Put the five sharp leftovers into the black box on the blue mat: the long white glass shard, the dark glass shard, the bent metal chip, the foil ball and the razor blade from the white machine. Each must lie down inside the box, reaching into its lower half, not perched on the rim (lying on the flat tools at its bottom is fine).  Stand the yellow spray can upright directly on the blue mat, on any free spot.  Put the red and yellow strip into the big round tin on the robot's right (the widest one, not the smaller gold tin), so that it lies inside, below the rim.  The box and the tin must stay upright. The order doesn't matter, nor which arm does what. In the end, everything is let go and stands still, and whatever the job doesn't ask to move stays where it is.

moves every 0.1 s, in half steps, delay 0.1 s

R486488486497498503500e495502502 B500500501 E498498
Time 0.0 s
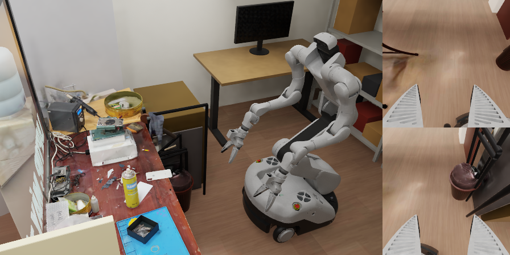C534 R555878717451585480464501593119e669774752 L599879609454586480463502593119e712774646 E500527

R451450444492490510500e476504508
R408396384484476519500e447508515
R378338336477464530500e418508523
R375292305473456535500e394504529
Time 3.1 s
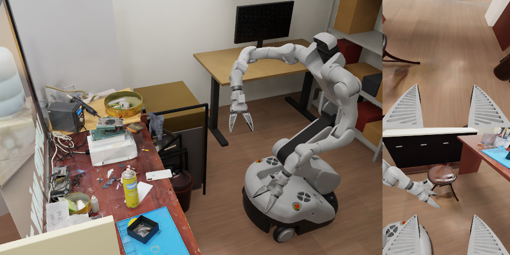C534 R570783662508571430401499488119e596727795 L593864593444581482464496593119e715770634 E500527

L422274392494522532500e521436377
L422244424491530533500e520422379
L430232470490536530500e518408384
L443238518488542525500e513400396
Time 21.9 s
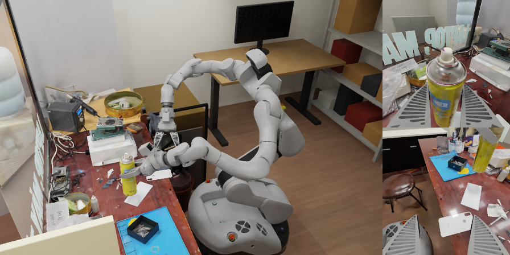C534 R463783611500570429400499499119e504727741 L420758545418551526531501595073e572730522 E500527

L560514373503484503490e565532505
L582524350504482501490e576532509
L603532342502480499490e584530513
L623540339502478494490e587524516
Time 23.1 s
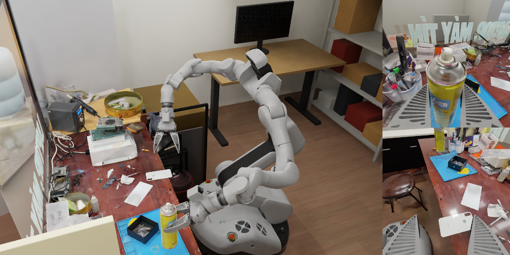C534 R463783611500570429400499499119e503727741 L472763477415552499499501600073e607739528 E500527

L502506499
L502506499
L502504501
hold
hold
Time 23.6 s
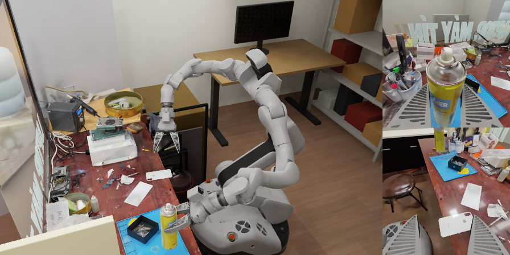C534 R463783611500570429400499499119e503727741 L472764476415552499499501600073e607739528 E500527

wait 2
L500512500
L501524498
L501532498
L501532498
L501532498
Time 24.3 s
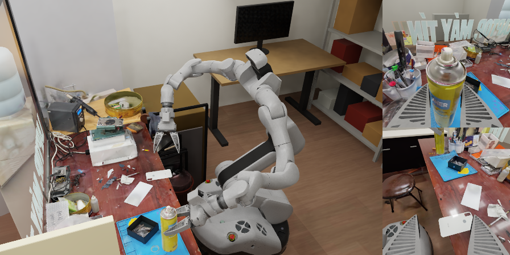C534 R463783611500570429400499499119e503727741 L472768476415552499500501600073e608740529 E500527

L501524498
L501524496
L501526496
L501532498
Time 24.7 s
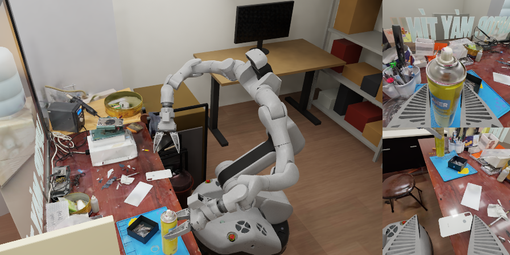C534 R463783611500570429400499499119e503727741 L472773476415552499500501600073e608742530 E500527

L501532498
L501532498
L501522496
L501512498
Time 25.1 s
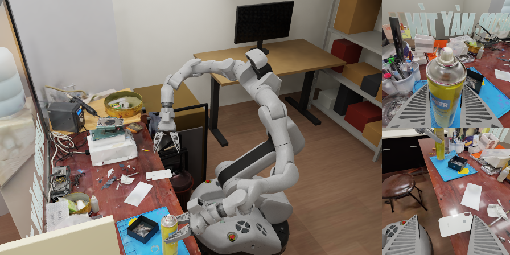C534 R463783611500570429400499499119e503727741 L472779476415552499500501600073e608744531 E500527

L501508498
L500508500
L501508498
L501506498498500499527
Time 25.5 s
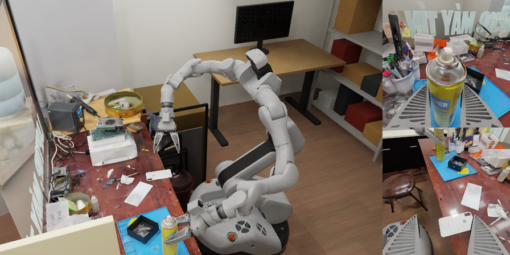C534 R463783611500570429400499499119e503727741 L472781476415552499500501600073e608744532 E500527

L501502498498500499527
L500502500501498498521
L500502500501498498505
hold
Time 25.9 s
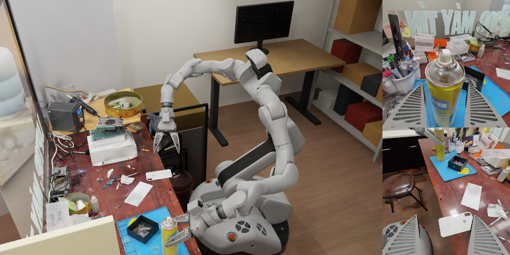C534 R463783611500570429400499499119e503727741 L472781476415553498499502600097e608744532 E500527

hold
hold
L511494499
L521486500
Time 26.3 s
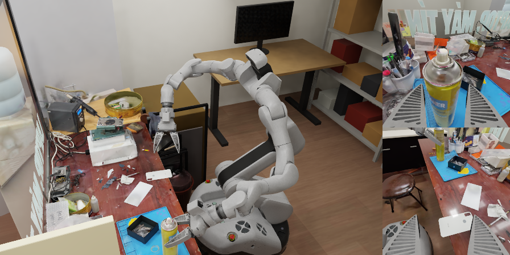C534 R463783611500570429400499499119e503727741 L473781476415553498499502600098e608744532 E500527

L527484501
L526488503
L526486505
L528486506
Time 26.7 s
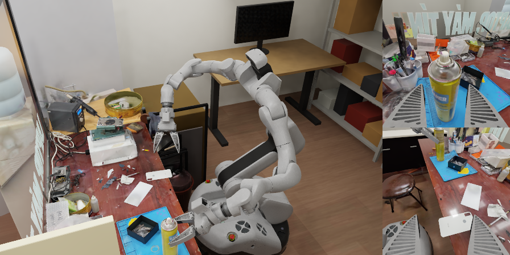C534 R463783611500570429400499499119e503727741 L477778475415553497499502600098e611744532 E500527

L528486506
L517492505
L517492505
L522486504
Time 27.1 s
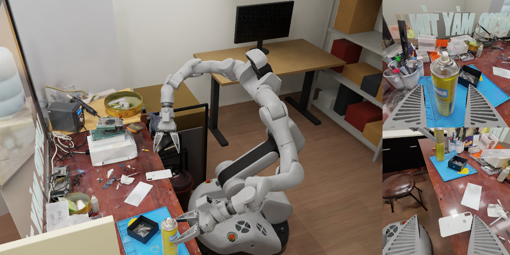C534 R463783611500570429400499499119e503727741 L481775475415553497499502600098e615743533 E500527

L526486505
L528486506
L528486506e529484502
L526488505e529482502
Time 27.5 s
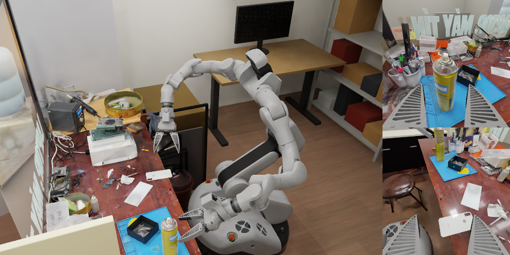C534 R463783611500570429400499499119e503727741 L486772475415553498499502600098e618742534 E500527

L529490502
L518492503
L507498506
L503498505
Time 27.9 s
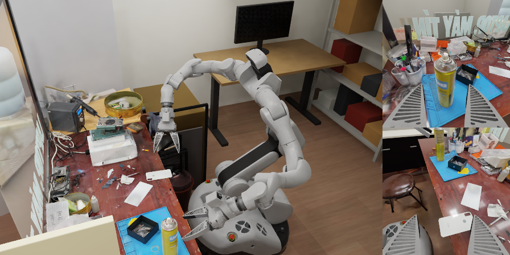C534 R463783611500570429400499499119e503727741 L490770475415553497499502600098e622740534 E500527

L501498504
L501498504
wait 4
L507490496497500503500e510498503
L526464488490500508500e534490513
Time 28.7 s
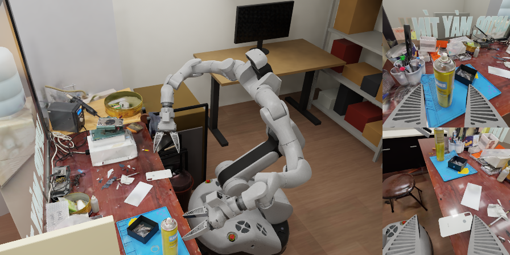C534 R463783611500570429400499499119e504727741 L490769476415553498499502600098e623739535 E500527

L549428480478502513500e564478524
L569396482467502516500e588464535
L579370493458504516500e602448545
L577356513455506513500e603430547
